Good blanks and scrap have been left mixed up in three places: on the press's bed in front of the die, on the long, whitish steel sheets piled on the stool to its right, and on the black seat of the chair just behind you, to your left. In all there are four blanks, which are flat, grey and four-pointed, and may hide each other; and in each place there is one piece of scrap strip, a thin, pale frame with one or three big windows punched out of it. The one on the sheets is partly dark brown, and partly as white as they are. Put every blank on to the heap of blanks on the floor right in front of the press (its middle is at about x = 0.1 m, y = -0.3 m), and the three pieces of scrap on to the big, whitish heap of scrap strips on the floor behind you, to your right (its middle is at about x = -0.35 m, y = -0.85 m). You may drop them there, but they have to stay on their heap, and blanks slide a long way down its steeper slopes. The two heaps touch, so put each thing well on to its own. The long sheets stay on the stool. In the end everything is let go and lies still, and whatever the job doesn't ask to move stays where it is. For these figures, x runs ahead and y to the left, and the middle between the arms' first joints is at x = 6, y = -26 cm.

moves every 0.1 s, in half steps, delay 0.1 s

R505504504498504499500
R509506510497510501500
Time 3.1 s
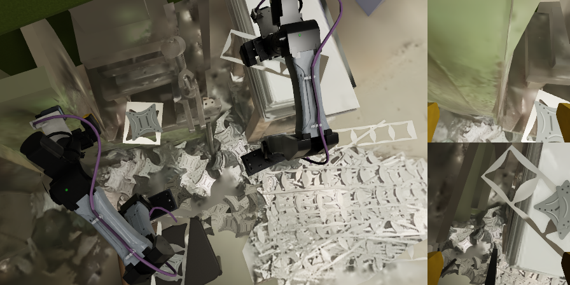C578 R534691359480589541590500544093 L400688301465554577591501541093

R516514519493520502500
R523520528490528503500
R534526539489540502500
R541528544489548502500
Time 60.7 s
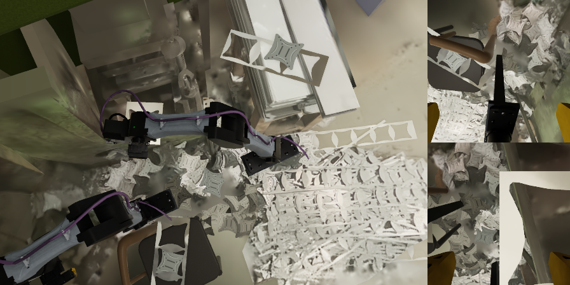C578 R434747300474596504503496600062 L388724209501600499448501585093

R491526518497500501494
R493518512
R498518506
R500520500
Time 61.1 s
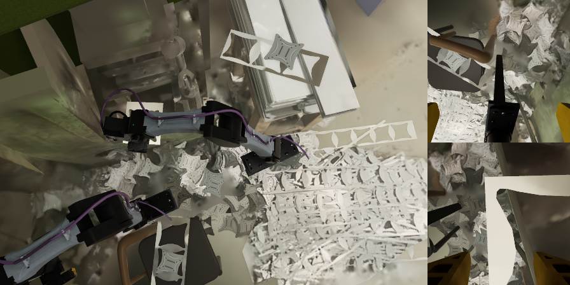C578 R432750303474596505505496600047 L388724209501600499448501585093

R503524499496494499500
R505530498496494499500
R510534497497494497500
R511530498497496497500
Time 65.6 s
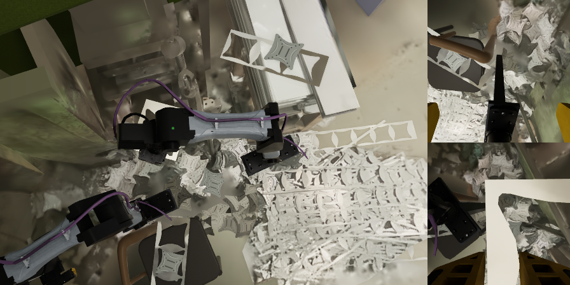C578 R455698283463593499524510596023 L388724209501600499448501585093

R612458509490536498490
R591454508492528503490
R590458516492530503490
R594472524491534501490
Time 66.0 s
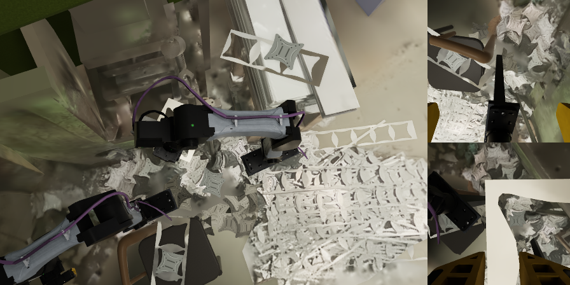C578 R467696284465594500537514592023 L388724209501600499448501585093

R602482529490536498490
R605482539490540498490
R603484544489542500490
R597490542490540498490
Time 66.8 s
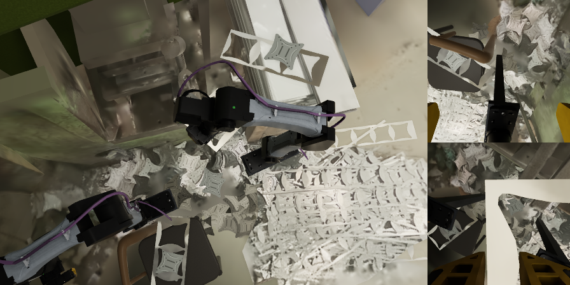C578 R489698297470595504566518573023 L388724209501600499448501585093

R588510545492536499490
R584510543494534500490
R581510540496532499490
R582512538496530499490
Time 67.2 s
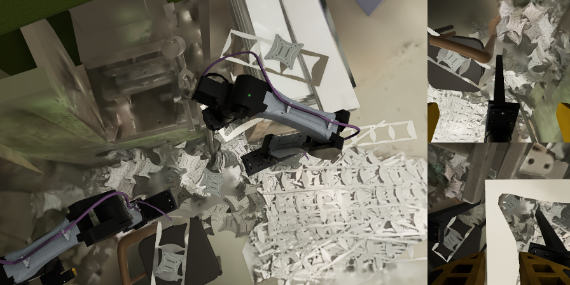C578 R501703309474596507582519553023 L388724209501600499448501585093

R578512532497526497490
R580512531497526497490
R580512527497526497490
R577512521499526497490
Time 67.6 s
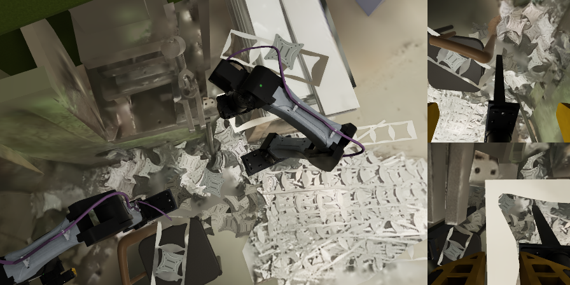C578 R511707318478597510592517535023 L388724209501600499448501585093

R579512518499526497490
R580512516499526497490
R571508510500522496490
R572508507498524495490
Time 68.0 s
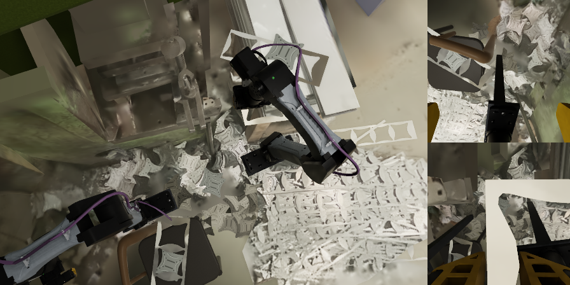C578 R523711325483598512598515516023 L388724209501600499448501585093

R577510506498526495490
R570508501498524495490
R572506498498524495490
R574506497498524493490
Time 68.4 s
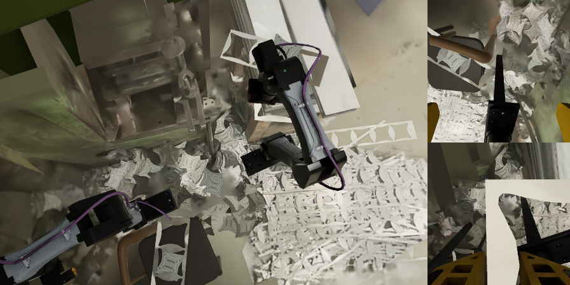C578 R535715330488599511599512497023 L388724209501600499448501585093

R567504494498522493490
R568504490498522493490
R575502490498526493490
R568502490498524493490
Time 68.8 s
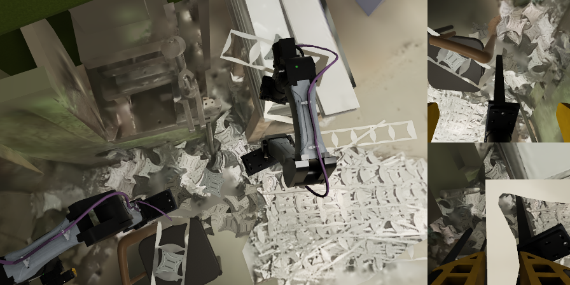C578 R546718332492599510597510480023 L388724209501600499448501585093

R568502490497524492490
R571504489495524492490
R568504490495524490490
R572504487495524490490
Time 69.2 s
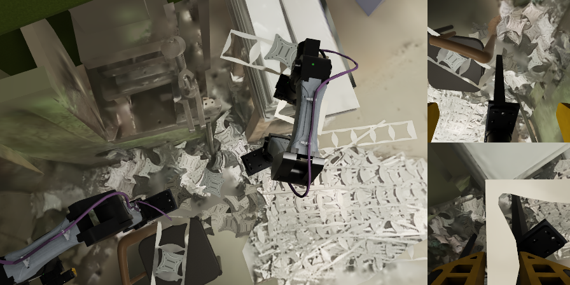C578 R556719332494599509593509464023 L388724209501600499448501585093

R579504485496524488490
R579504485496526488490
R580504482495524485490
R583504479495524485490
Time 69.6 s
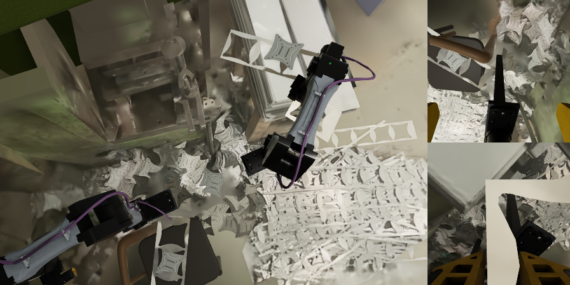C578 R568722331497600506585506447023 L388724209501600499448501585093

R584502477495526485490
R586504473494526487490
R584502471494524487490
R588502468494526487490
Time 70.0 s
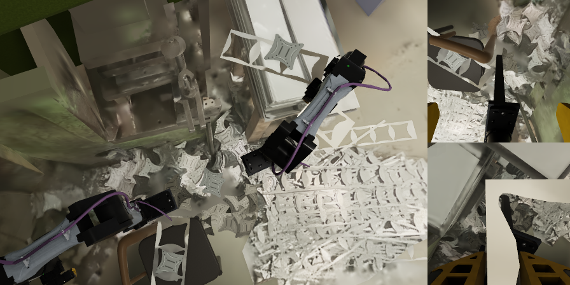C578 R583725328500600504573503432023 L388724209501600499448501585093

R588500466495526485490
R590498466495524485490
R593496465496524483490
R571488476496516483490
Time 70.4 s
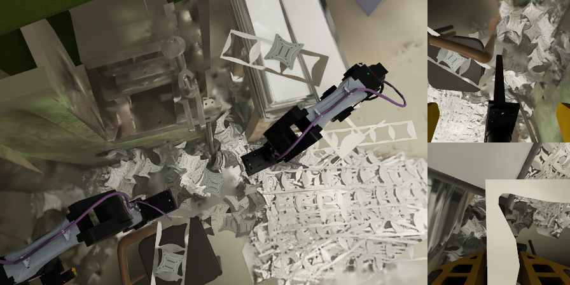C578 R594729324500600501561501421023 L388724209501600499448501585093

R572486474496516481490
R578488470496520483490
R591492460496526483490
R574490469495518485490
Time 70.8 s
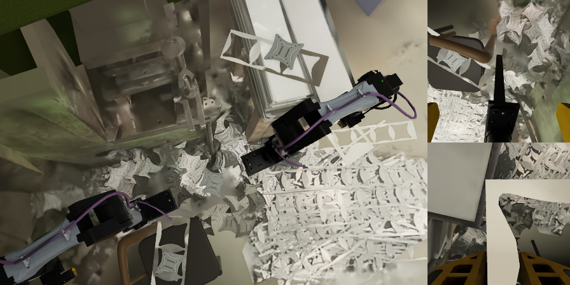C578 R606732319502600499550498413023 L388724209501600499448501585093

R572490470496516483490
R575492467496518483490
R587496459494524483490
R571492465493518484490
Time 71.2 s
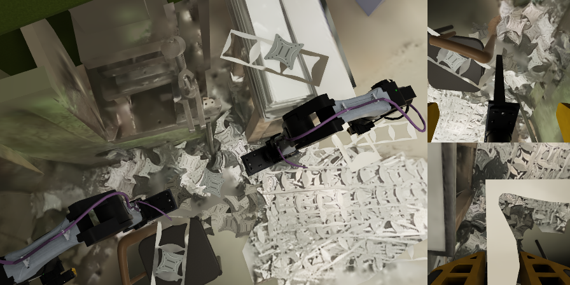C578 R614735314503600498541497409023 L388724209501600499448501585093

R571492465493518484490
R575494461495520485490
R585500452495524485490
R568496462495520485490
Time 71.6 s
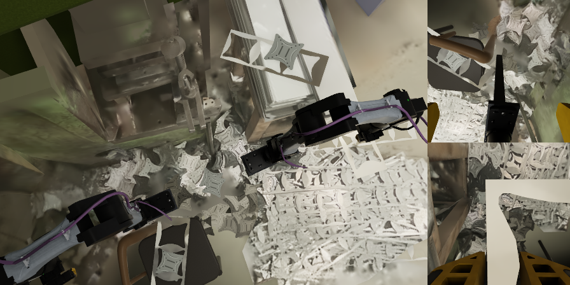C578 R625740308504600497529496404023 L388724209501600499448501585093

R568496462493520484490
R572498459493520484490
R584504449493526484490
R570498457493522484490
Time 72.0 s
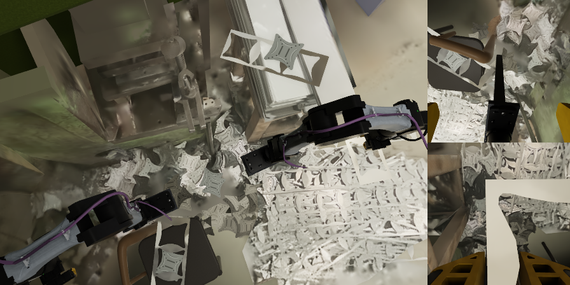C578 R634745302505600496520495402023 L388724209501600499448501585093

R568498458493524484490
R571498455494524483490
R581506446493528484490
R567502455492524486490
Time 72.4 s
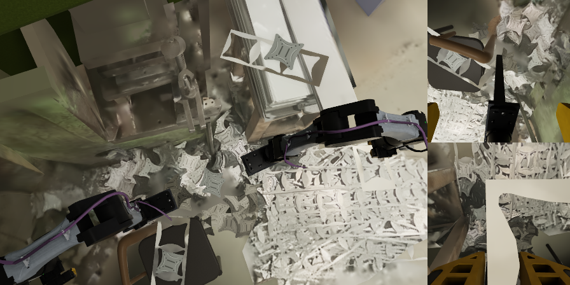C578 R642750296507600495509495401023 L388724209501600499448501585093

R567502455493524484490
R568502451493524484490
R579508440493528484490
R566502451492524486490
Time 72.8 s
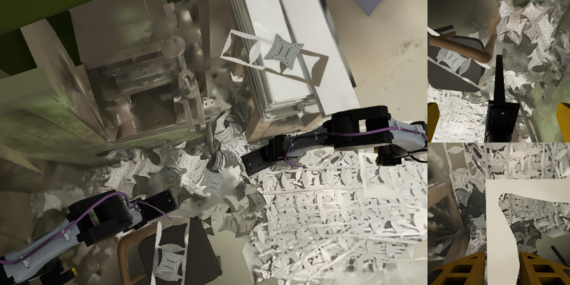C578 R649755290508600494500494400023 L388724209501600499448501585093

R564506452493524484490
R564506450493526484490
R575512439494528483490
R563506447493524484490
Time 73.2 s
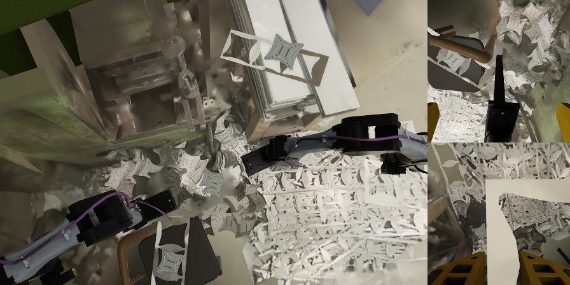C578 R658761282511599493488495401023 L388724209501600499448501585093

R561506448493524484490
R565508448493526484490
R577514440492528482490
R561508447492524486490
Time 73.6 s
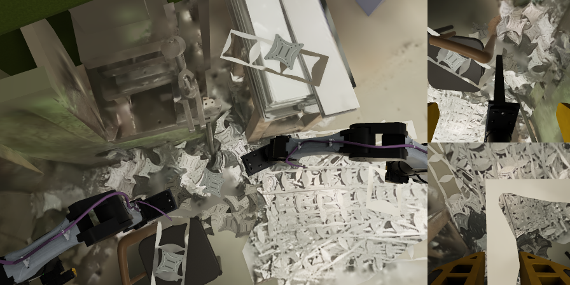C578 R664766276513599493479495402023 L388724209501600499448501585093

R558510445492526486490
R558508445493526484490
R563510443492526482490
R556508444491524484490
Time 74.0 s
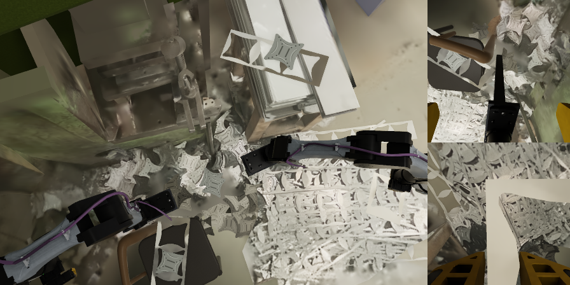C578 R672774268516598491468497405023 L388724209501600499448501585093

R544496459492518488490
R543490467492516488490
R540486468492516488490
R538490468492516488490
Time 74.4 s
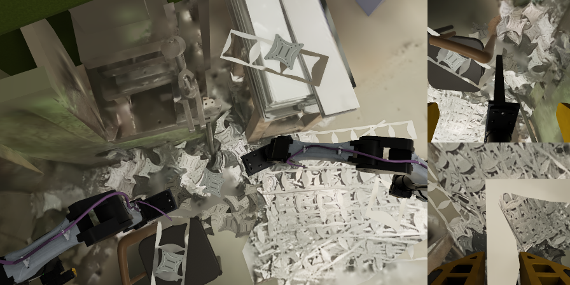C578 R676778264518598490461498408023 L388724209501600499448501585093

R535492466491516490490
R531490469491514490490
R531488471491514490490
R531484471491512490490
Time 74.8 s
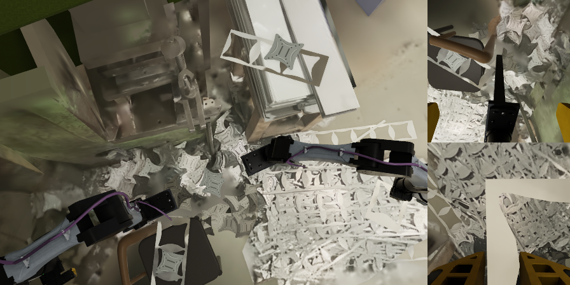C578 R678781261519598489458498409023 L388724209501600499448501585093

R533484470491512490490
R531484471491512490490
R526482476492510493490
R522480481492510493490
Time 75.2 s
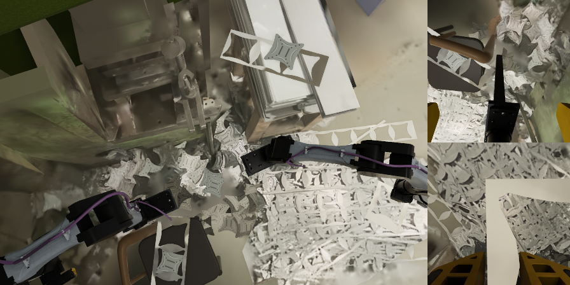C578 R679782259520597488455499410023 L388724209501600499448501585093

R522478483492508493490
R519478484492508493490
R519478484491508495490
R518478486491508495490
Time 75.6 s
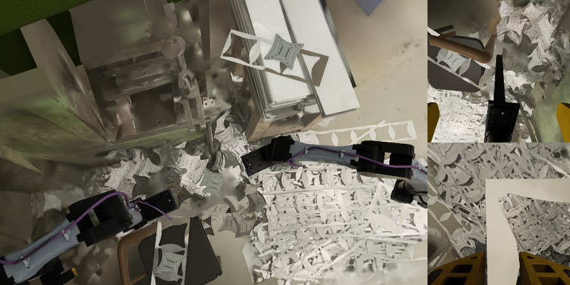C578 R680782259521597488455499411023 L388724209501600499448501585093

R516480487493506495490
R507488492494504498490
R501496498
hold
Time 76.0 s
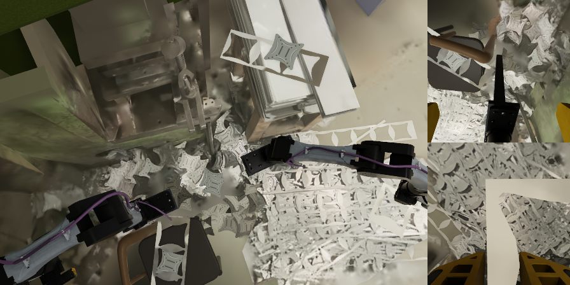C578 R682780257523596485452497412023 L388724209501600499448501585093

hold
R500498504
R500498504
R501498503
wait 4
R499498502502498501540
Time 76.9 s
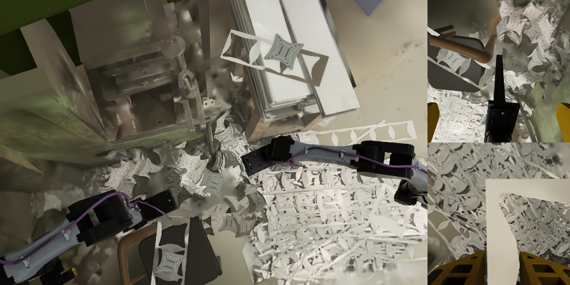C578 R682780256523596483451496413023 L388724209501600499448501585093

R499496502502498501540
R498496506502498501540
R496496509501496503531
R492490516500492504524
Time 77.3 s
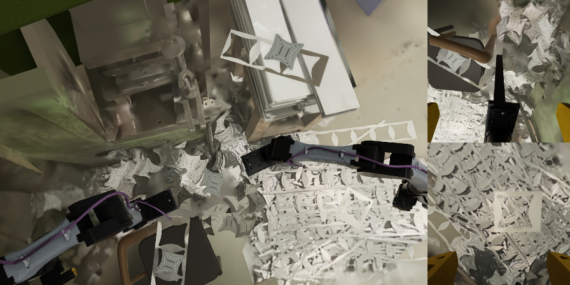C578 R683779256523596483451497413076 L388724209501600499448501585093

R489484524500488504509
R482468540499478508500
R477454560496468509500
R464430581496456511500
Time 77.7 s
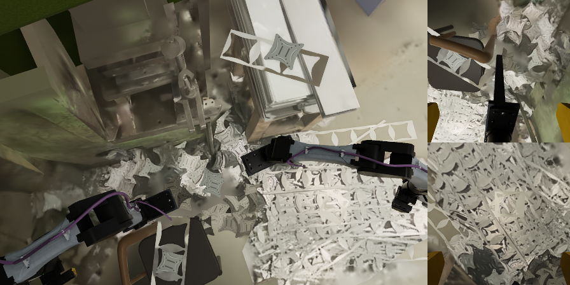C578 R682779258522596484455495411092 L388724209501600499448501585093

R459408594495448513500
R454398596494444510500
R450400596493442512500
R435412595492442516500
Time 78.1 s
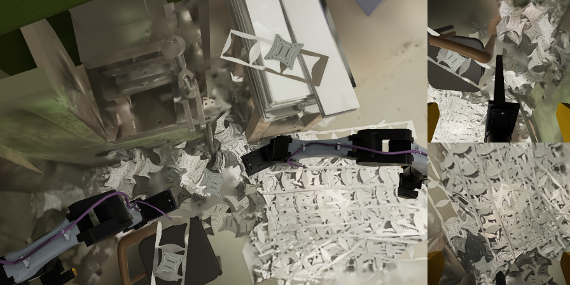C578 R678768272522597487478491403092 L388724209501600499448501585093

R432420592493442519500
R424424591493442519500
R421424587492442516500
R417426586492442516500
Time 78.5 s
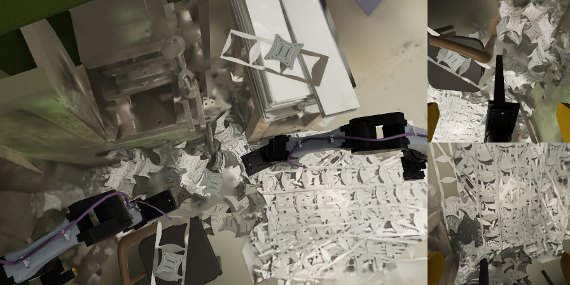C578 R672757287520597489507488401092 L388724209501600499448501585093

R415426585490440513500
R419434576490444513500
R420442568492448514500
R430454552493458512500
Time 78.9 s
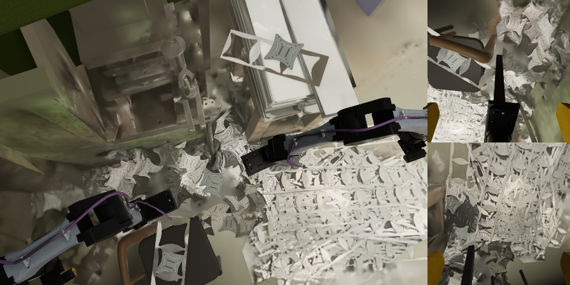C578 R663746302519598491535485407092 L388724209501600499448501585093

R427460549493460512500
R424460552493458512500
R427462549494460510500
R426460553492458510500
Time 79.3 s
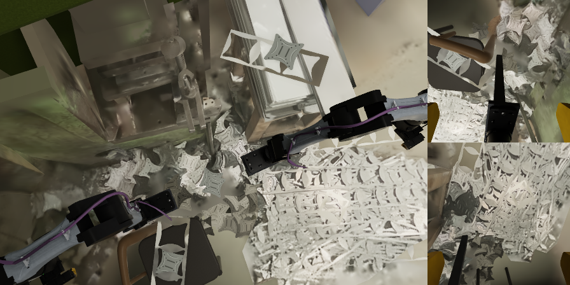C578 R656741311518598493553484417092 L388724209501600499448501585093

R424462552492458510500
R428468543492462510500
R424470546494460510500
R422472547492458510500
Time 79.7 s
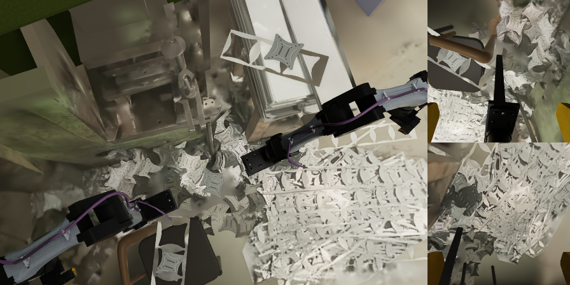C578 R649736321517598494569483429092 L388724209501600499448501585093

R427476540492462510500
R422478545492460510500
R421480544492458510500
R428482536492464510500
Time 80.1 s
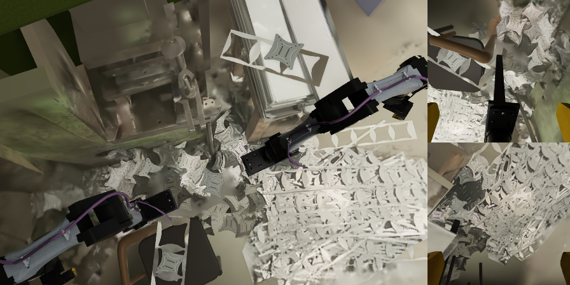C578 R641733330516598494581483444092 L388724209501600499448501585093

R425484539492462510500
R422484541493460508500
R429486535493464508500
R424486537493460508500
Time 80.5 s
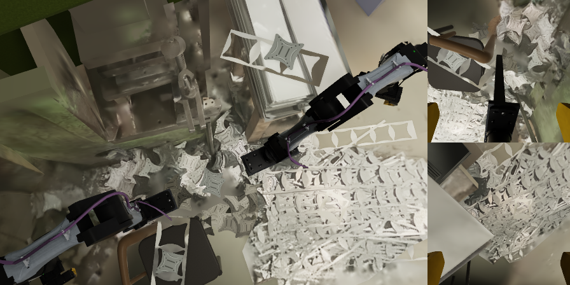C578 R633731339515599495591484462092 L388724209501600499448501585093

R422488536493458508500
R428490530493462508500
R424490531493460508500
R421492532493460508500
